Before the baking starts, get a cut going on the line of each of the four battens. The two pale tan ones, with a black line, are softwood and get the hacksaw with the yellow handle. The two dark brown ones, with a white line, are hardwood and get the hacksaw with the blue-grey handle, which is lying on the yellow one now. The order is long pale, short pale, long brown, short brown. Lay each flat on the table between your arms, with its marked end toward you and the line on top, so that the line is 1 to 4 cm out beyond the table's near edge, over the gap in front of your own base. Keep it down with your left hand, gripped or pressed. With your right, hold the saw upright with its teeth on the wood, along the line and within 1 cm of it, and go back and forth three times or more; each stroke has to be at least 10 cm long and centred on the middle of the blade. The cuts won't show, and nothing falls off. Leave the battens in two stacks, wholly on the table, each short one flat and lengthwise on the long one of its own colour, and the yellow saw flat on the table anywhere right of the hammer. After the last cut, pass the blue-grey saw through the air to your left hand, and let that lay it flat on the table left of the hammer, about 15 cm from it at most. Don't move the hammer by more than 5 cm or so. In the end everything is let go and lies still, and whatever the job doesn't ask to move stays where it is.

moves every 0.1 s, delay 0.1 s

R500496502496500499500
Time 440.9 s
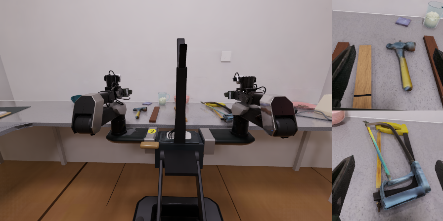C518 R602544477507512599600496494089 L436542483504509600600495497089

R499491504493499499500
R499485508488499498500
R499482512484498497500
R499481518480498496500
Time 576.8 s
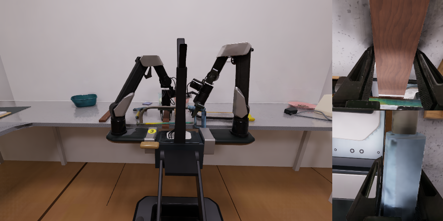C518 R544576466458591499501502600025 L501593490500600493600500498041

R529493502501502503490
R504494504501502502490
R482496505501502502490
R463497504502500503490
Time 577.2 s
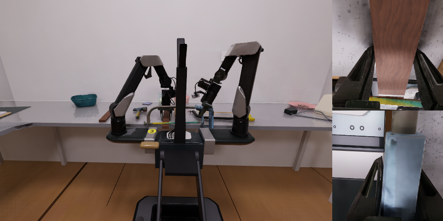C518 R551575466458591499503502600025 L501593490500600493600500498041

R457499503501499502490
R455500501501498502490
R456500501
R456501500
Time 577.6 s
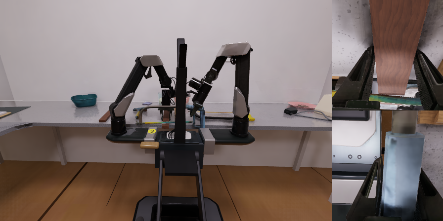C518 R535576468458591501503501600025 L501593490500600493600500498041

R456501500
R460501500
R464501500
R489500499
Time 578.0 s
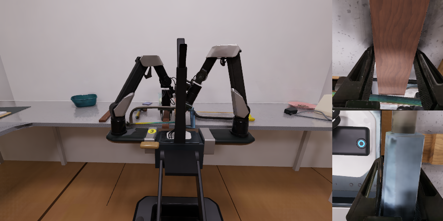C518 R521576468457590501503500600025 L501593490500600493600500497041

R512499499
R530497499
R537495500
R539494501
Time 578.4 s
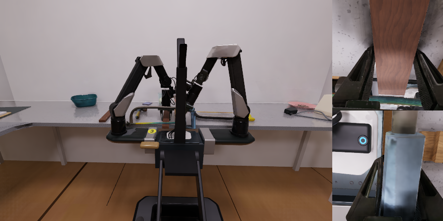C518 R527577467457590500501501600025 L501593490500600493600500498041

R538493502
R537492502
R536492502
R533493502
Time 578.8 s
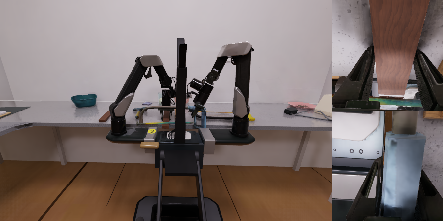C518 R544576466458591499501502600025 L501593490500600493600500498041

R529493503
R504495504
R482496504
R464497504
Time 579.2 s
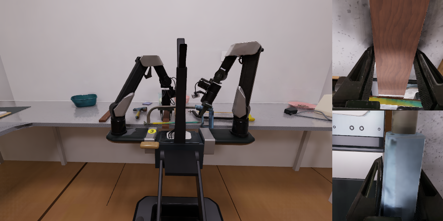C518 R551575466458591499503502600025 L501593490500600493600500498041

R457498503501498502490
R455500501
R455501501
R456501501
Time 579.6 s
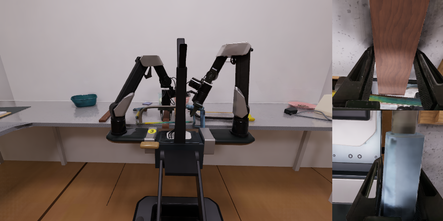C518 R535576467458591500503501600025 L501593490500600493600500498041

R456501501
R460501500
R464501499
R489500499
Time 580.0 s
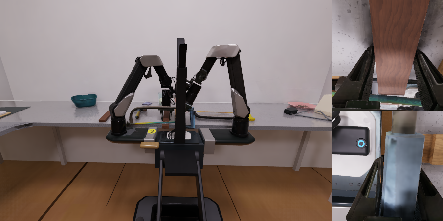C518 R521576468458591500502501600025 L501593490500600493600500498041

R512499499
R530497499
R537495500
R539494501
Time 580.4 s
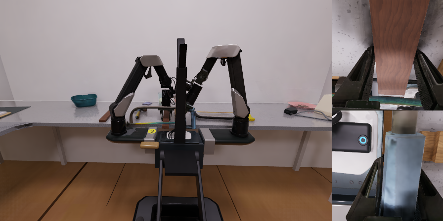C518 R527577467458591499501501600025 L501593490500600493600500498041

R536493501
R531493502501502503490
R525493503501502503490
R520494503501501503490
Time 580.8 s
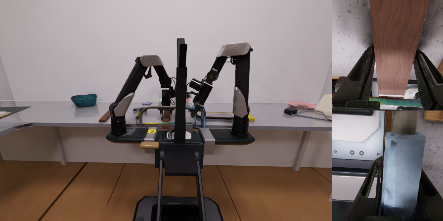C518 R541576466459591499501502600025 L501593490500600493600500498041

R515494503501501503490
R511495502
R509495502
R507495502
